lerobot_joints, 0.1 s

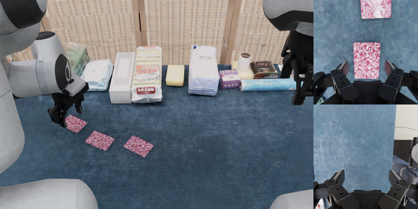R joints 0 -41 0 -153 -1 112 45, 331 -257 323, 0 -1 -100, -100 0 0, 85. L joints 13 24 0 -131 0 155 85, 516 366 35, 0 0 -100, -89 46 0, 70. Camera -166 14 748, 72 5 -69, 3 -100 -4
{"right_j1.pos": -0.4, "right_j2.pos": -41.0, "right_j3.pos": -0.4, "right_j4.pos": -152.7, "right_j5.pos": -0.8, "right_j6.pos": 112.0, "right_j7.pos": 44.9, "right_grip.pos": 100, "left_j1.pos": 12.8, "left_j2.pos": 24.2, "left_j3.pos": -0.1, "left_j4.pos": -131.1, "left_j5.pos": -0.1, "left_j6.pos": 155.4, "left_j7.pos": 85.2, "left_grip.pos": 83}

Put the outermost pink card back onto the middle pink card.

{"right_j1.pos": -0.4, "right_j2.pos": -41.0, "right_j3.pos": -0.4, "right_j4.pos": -152.7, "right_j5.pos": -0.8, "right_j6.pos": 112.0, "right_j7.pos": 44.9, "right_grip.pos": 100, "left_j1.pos": 13.0, "left_j2.pos": 25.3, "left_j3.pos": -0.2, "left_j4.pos": -130.8, "left_j5.pos": 0.1, "left_j6.pos": 156.0, "left_j7.pos": 85.1, "left_grip.pos": 83}
